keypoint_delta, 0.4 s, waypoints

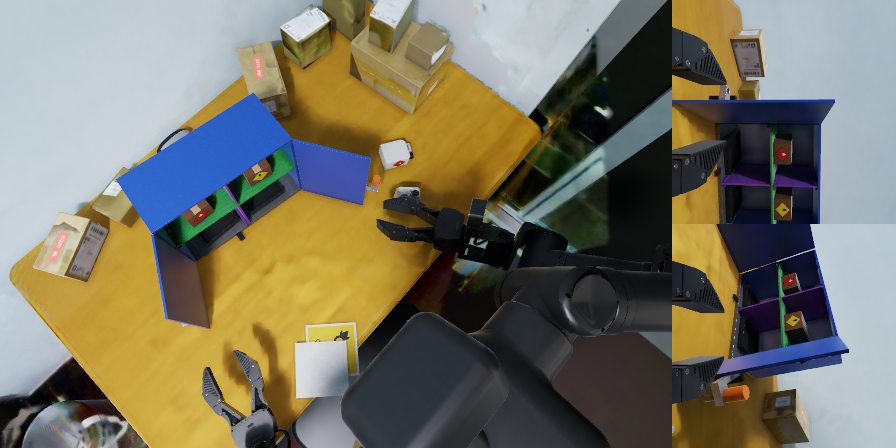R 110 901 312, -93 19 32, 36 22 91, 48. L -235 908 -8, -52 1 85, 85 0 52, 60. Camera 1028, 0 95 31, 100 0 0

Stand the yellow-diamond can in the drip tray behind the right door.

R617520539499522461492492501 L500500500496501498504501502
